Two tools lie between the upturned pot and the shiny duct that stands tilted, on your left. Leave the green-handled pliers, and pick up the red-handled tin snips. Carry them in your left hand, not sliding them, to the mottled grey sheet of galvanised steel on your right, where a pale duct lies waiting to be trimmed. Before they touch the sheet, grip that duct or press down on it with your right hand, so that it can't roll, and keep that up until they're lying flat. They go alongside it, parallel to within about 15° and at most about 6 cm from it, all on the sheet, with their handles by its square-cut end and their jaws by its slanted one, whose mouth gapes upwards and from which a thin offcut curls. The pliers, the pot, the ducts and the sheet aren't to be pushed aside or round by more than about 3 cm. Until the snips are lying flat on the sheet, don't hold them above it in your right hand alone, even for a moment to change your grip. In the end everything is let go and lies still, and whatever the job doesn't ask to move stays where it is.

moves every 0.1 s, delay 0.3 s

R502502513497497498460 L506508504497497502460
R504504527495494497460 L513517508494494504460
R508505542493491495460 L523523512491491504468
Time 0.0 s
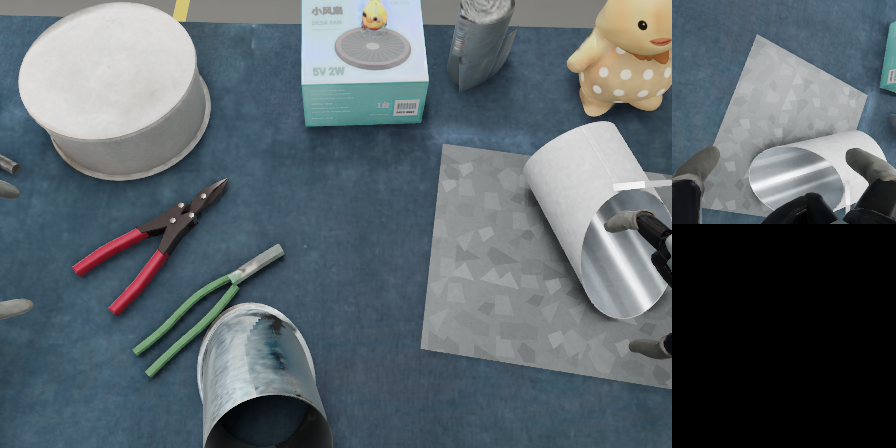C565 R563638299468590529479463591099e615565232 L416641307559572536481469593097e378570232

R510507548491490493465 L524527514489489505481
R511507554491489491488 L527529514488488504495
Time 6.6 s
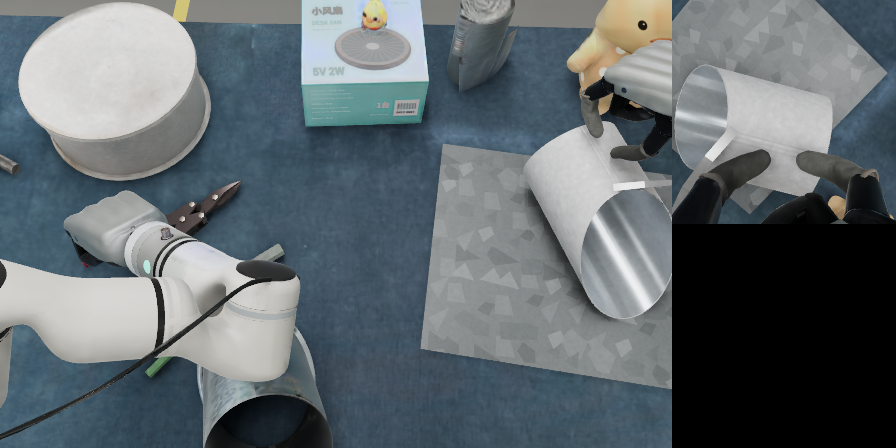C565 R571651346484598489444500583020e594559271 L437678318503600495427506568027e436596276

L500506500
L499507500
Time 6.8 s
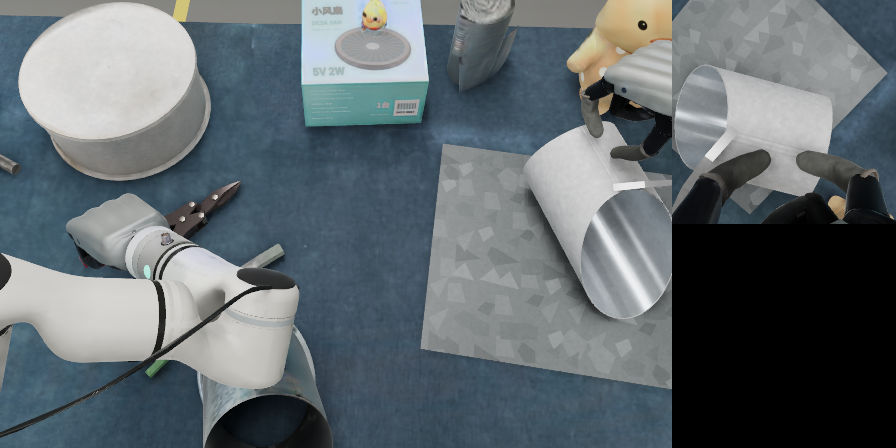C565 R571651346484598489444500583020e594559271 L438679318504600495428506569027e436596276

L499507500
L499507500
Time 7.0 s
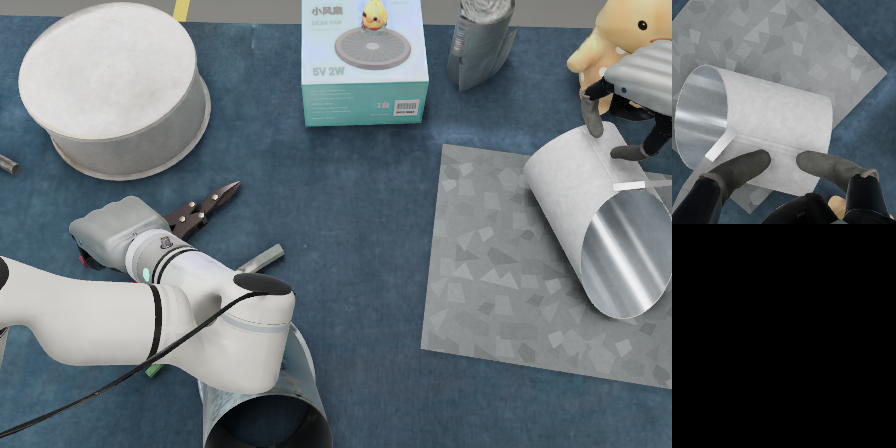C565 R571651346484598489444500583020e594559271 L438680318505600495430507571027e435596276

L499507500e505498502
L499506499e506497503
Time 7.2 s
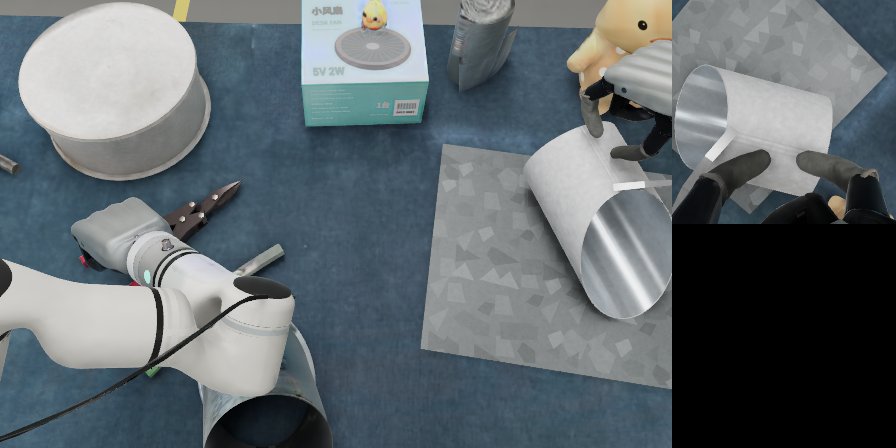C565 R571651346484598489444500583020e594559271 L438682318505600495430507571027e436596275

L499505500
L498504501
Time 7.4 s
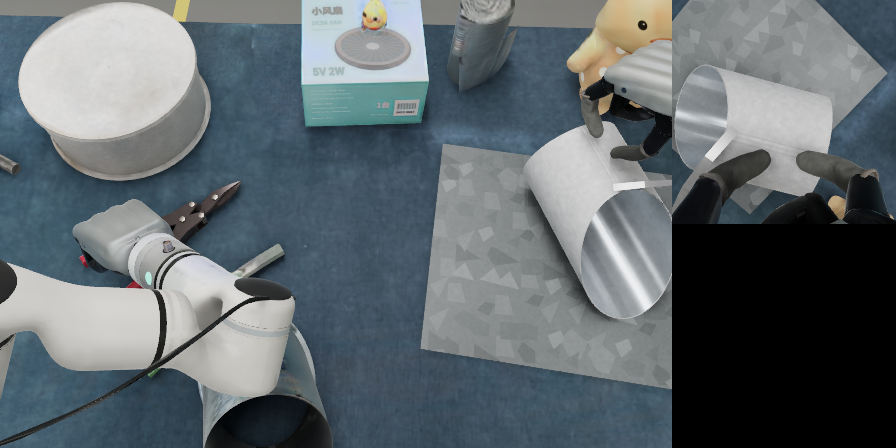C565 R571651346484598489444500583020e594559271 L438683318505600495430507571027e436597275

L500504500
L500504500
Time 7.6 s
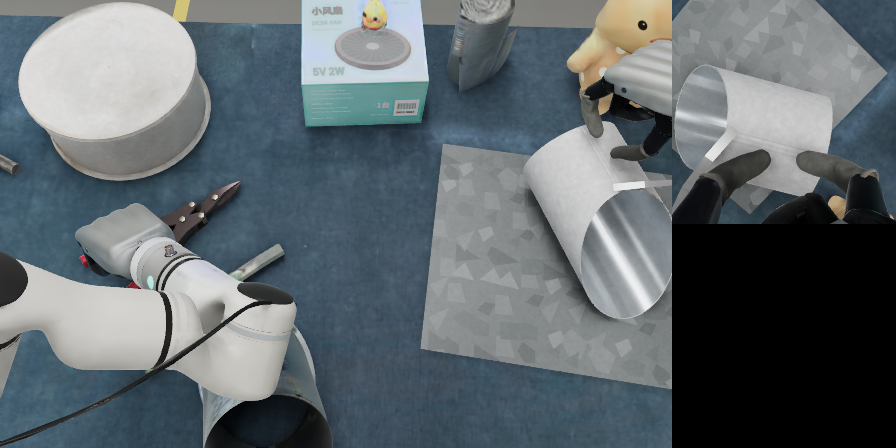C565 R571651346484598489444500583020e594559271 L438684317505600495430507571027e438596276

L500500500
hold
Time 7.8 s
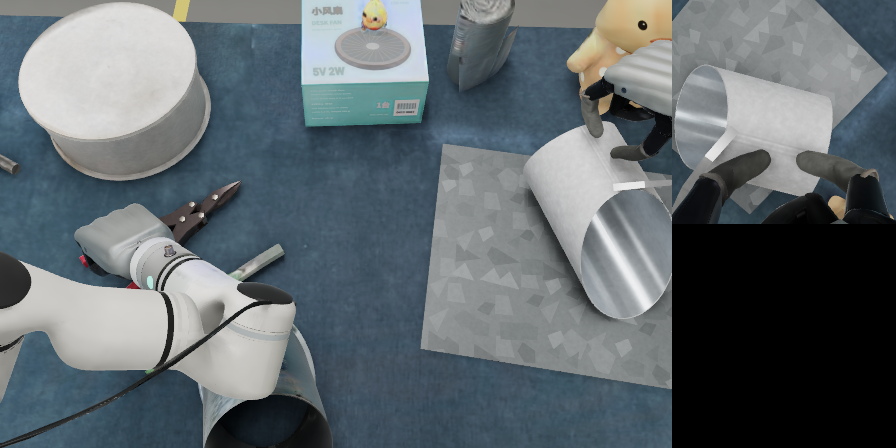C565 R571651346484598489444500583020e594559271 L438685318505600495430507571027e438596276

hold
hold
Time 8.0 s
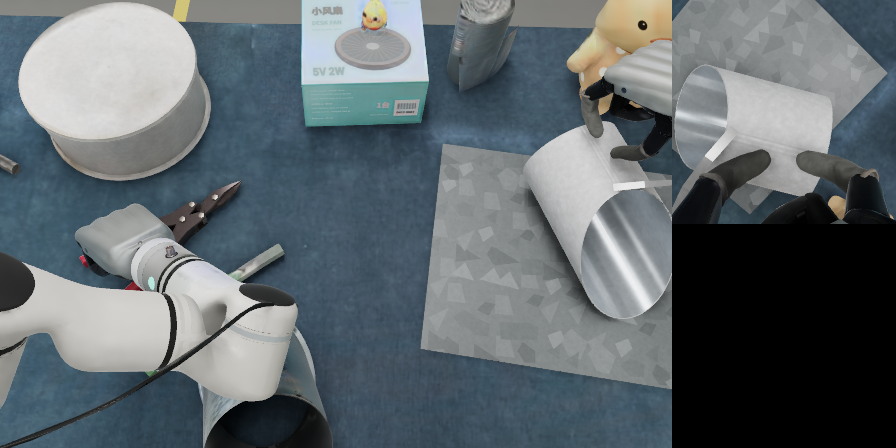C565 R571651346484598489444500583020e594559271 L438685318504600496430506571027e438597275

hold
hold
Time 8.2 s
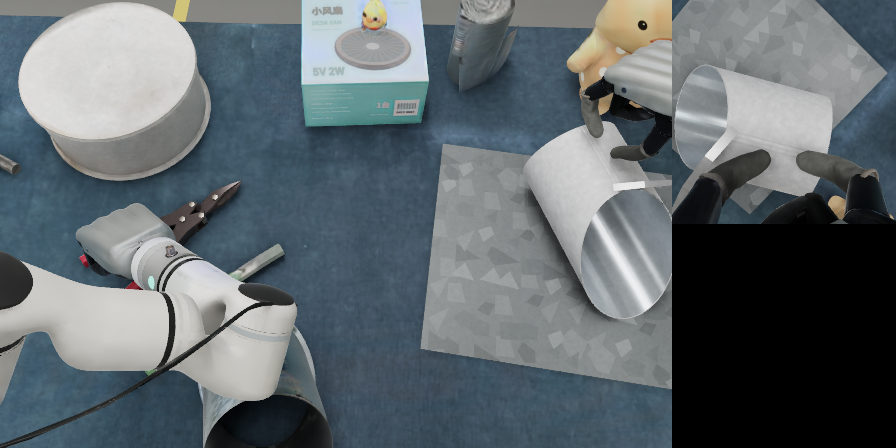C565 R571651346484598489444500583020e594559271 L438685318504600495430506571027e438596276

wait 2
L499500500501500501469
L499500501501500501469
L499500501501500501492
